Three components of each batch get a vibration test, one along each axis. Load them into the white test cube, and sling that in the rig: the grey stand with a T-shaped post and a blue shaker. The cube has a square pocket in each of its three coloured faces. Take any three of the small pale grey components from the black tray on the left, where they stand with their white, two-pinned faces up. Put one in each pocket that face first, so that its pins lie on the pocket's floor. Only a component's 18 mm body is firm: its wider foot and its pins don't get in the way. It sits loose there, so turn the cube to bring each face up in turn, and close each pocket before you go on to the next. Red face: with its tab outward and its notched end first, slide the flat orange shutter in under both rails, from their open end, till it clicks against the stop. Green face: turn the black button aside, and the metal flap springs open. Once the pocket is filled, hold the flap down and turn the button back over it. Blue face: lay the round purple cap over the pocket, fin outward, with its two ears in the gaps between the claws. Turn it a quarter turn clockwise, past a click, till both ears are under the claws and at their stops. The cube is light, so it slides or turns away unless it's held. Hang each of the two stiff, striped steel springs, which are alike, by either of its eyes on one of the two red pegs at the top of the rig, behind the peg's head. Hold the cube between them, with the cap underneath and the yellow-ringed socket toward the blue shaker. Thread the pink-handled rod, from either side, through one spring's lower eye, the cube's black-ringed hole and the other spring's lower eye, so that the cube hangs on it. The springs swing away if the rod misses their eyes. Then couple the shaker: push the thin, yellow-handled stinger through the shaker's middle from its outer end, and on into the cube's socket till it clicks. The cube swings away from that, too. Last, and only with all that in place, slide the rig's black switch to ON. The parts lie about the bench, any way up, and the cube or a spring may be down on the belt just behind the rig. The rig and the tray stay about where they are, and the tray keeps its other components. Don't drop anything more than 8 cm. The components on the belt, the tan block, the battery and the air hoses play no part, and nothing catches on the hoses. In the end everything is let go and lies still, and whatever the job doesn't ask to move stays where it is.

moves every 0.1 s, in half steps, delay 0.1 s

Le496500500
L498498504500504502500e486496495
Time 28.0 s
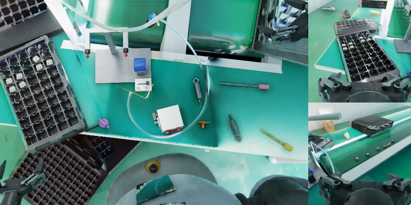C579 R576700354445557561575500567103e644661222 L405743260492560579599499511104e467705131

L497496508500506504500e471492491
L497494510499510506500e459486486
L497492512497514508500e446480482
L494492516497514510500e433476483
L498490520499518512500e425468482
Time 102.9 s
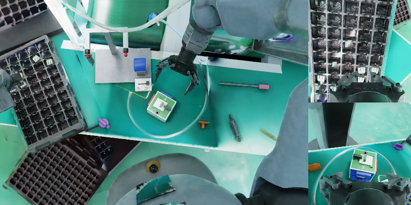C579 R512757312464575444411490544100e581632316 L387766318492598518413502451025e383635237

R509508507485514492500e528546501 L500494504
R505506507490510497500 L500494504
R502502504492508497500 L500494504
R504502502496504498500e516520498 L500494504
R504502498e516516498 L500496502
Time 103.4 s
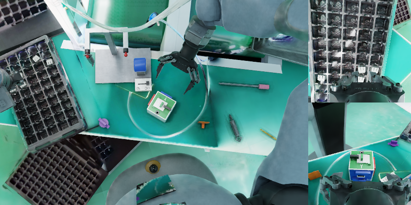C579 R512758314462571441415498552100e583638317 L387766318492598518413502451025e383635237

R502502496
R504502496
R504502496
R504502496
R504502496
R504502496
R504500496
R504500496
hold
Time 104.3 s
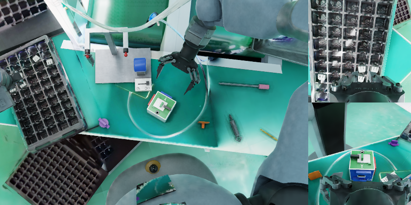C579 R513758313462571441415498553100e585641316 L387766319492598518413502451025e383636238

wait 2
R493516485 L499526508500492502500
R485532472498498498500 L499554514500484502500
R482538462 L497552508500490500500
R483536466e510540499 L492532503
R487526474e521540496 L491522505
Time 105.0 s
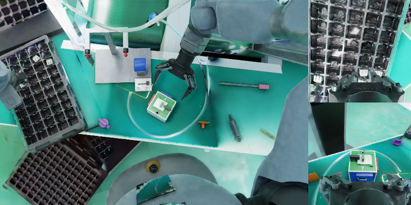C579 R510765308464572440414500552100e583644317 L387774320490598518417502445025e384639242

R486518478 L495522506
R489508489500500500466 L496514504500500502484
R494502495500500500466 L498506502500500502484
R496500500500500500476 L500504500500500500489
R496500500500500500489 L500504500500500500492
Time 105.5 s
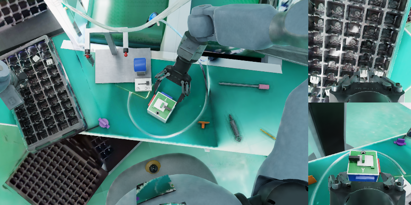C579 R509767305463571440415500552078e585648317 L386776321490598518417502445017e385641243

R496500500500500500489 L498502500500500500493
R496500500500500500489 L498502500500500500493
hold
hold
L498490500
L498478500
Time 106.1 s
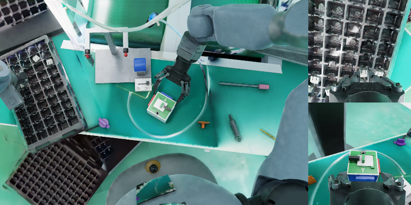C579 R509767305463571440415500552079e586649317 L386776321490598518417502445017e385640243

Re519516494 L500466502
Re521520492 L504466500
L504472500
L504478500
L502480500
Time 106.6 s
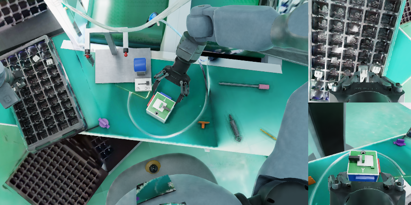C579 R508767305463571440415500552079e588651316 L386769321490598518417502445017e384637240

L502484502
Re515512495 L502488502
Re515514493 L502488500
L502488500
L502488500e504484502
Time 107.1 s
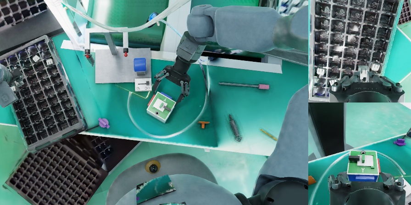C579 R508767305463571440415500552079e589652315 L386766321490598518417502445017e384635239

L502488500e506486503
L500492500
hold
hold
hold
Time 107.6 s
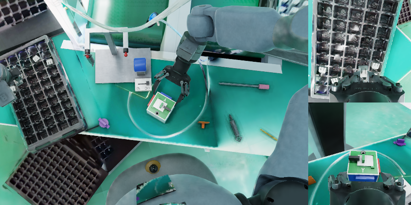C579 R508767305463571440415500552079e590652315 L386764321490598518417502445017e384634239

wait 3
R500476498504498504490
R501454494505496507490
R495458485514490516490
R496476476524484523490
R498482466522480522490
R494480465522480524490e551506471
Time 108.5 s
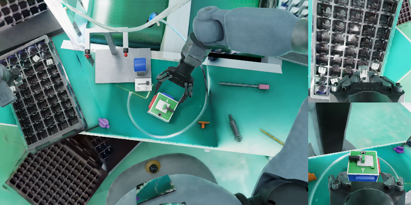C579 R510761303460575447411484544079e599648311 L386764321490598518417502445017e384633239

R491482471522478524490e549512471
R493486469520478522490
R489486473520476522490
R491486475520474522490
R492488477520474520490
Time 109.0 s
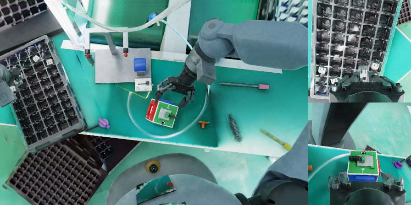C579 R509759297455577455411457515079e610649304 L386764321490598518417502445017e384633239

R492490477520474520490
R490490477518474520490
R490490479518474520490
R492490481518472520490
R492490481518472518490e504492496
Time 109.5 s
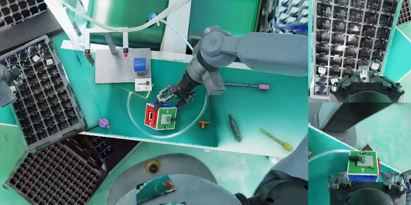C579 R508758294452578459420442483079e614651301 L386764321490598518417502445017e384633239

R492492483518472518490e500484500
R492492483518472518490
R494494483516472516490
R492494483516472516490
R489494487518470518490e489478511
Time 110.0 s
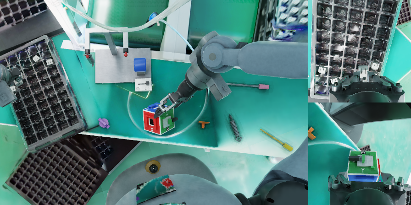C579 R507757292451578461438437453079e615650300 L386764321490598518417502445017e384633239

R491494485516470518490e482468514
R495496489517470514490
R493498489517470514490
R489498489516470516490
R489496491516470516490e472468519
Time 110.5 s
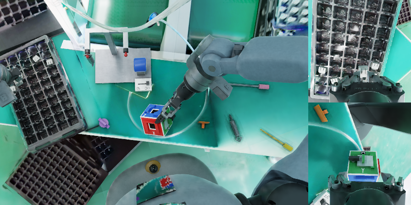C579 R506757291450577460464440428079e613646302 L386764321490598518417502445017e384633239

R489496491516468516490e463460524
R494498495517466514490
R494502495515468514490
R492502499515470514490
R492502499514470516490
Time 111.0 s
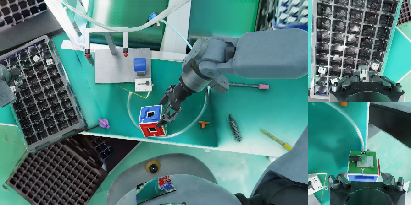C579 R503757290452577458496450414079e607642306 L386764321490598518417502445017e384633239

R490502499514468516490e472486515
R492504499515468514490e468484519
R492502501515468514490
R494504503513468513490
R492504503513466513490
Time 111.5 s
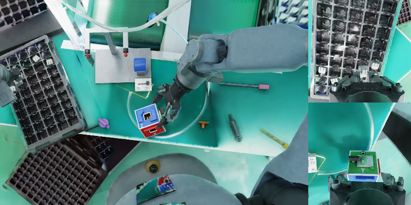C579 R501758291454576454529464411079e600640310 L386764321490598518417502445017e384633239

R492506503512466515490
R489506505511468515490
R489506507509468513490
R489506509511466515490
R489508511511466515490
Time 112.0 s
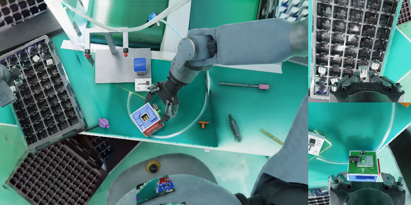C579 R498760293458575448560480422079e593641313 L386764321490598518417502445017e384633239

R489508511509466515490
R485508512507466515490
R486510515505466515490
R486512519503466514490
R488512521503468512490e448520517
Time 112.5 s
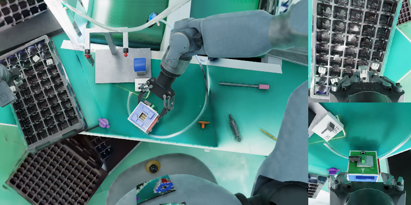C579 R495762296466572440584494445079e584645317 L386764321490598518417502445017e384633239

R490516517501478508490e461520510
R493518511502488504490
R497520506500492502490
R496514504500492504490
R496508502e502522500
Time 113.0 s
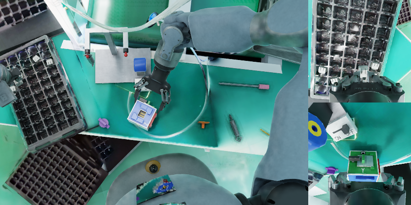C579 R494766299470571436590499456079e577649319 L386764321490598518417502445017e384633239

R498508500e508522499
R498510500
R500512500
R500506500
hold
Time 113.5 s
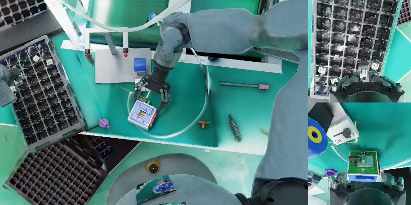C579 R493768299470571436590499457079e577653319 L386764321490598518417502445017e384633239

hold
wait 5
R500502498500500500525 L524482496505500490490
R500502498500500500525 L547464491510500479490
R500500500500500500519 L553458491510500477490
R500498500500500500505 L555460490510500477490
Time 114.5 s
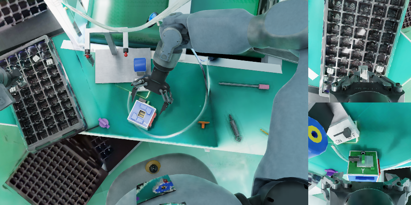C579 R493768299470571436591500457102e577653319 L393759319501597523418514445017e381632231

L561458490513500475490
Re510510497 L551464491510500479490
R510474519e521496496 L561458490511500475490
R520450538 L576450488513500469490
R516432544500508502500 L580448484514500465490e488502440
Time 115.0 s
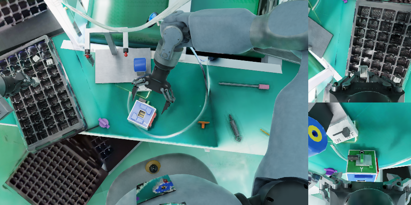C579 R495764302471570435591499458102e581652318 L408748316523591533424538447017e377632217

R511428533496516504500 L582450484514502465490e490504445
R507432513493522507493 L568456485513502469490
R502436502491526509493e573488473 L566462485511500471490
R501448494491520507495e559496476 L549470489508500479490
R499452494491518507486 L551470489508502479490
